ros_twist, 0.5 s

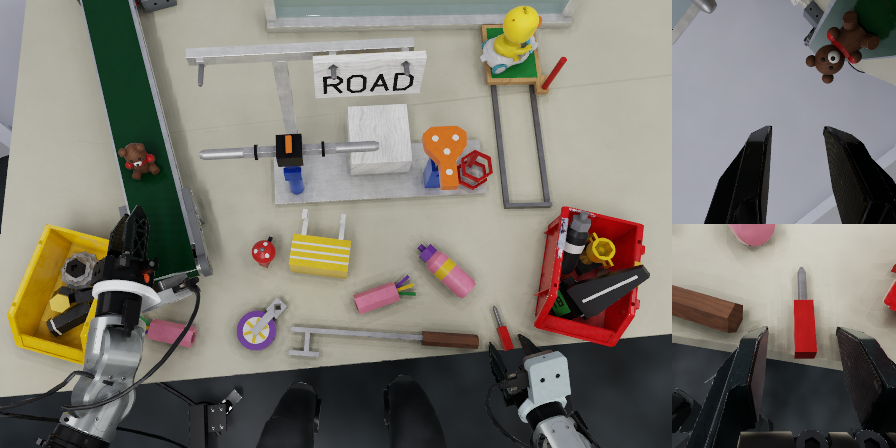R 191 -234 11, 85 22 -48, 24 -97 -1, 41. L 345 266 160, 99 2 -16, -13 71 -70, 28. Camera 138 14 821, 28 0 -96, -2 -100 0

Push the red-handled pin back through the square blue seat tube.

right_twist: {linear: {x: 0.011, y: 0.003, z: -0.007}, angular: {x: 0.01, y: 0.01, z: 0.00}}
right_gripper: {position: 0.003}
left_twist: {linear: {x: 0.000, y: 0.000, z: 0.000}, angular: {x: 0.00, y: 0.00, z: 0.00}}
left_gripper: {position: 0.028}
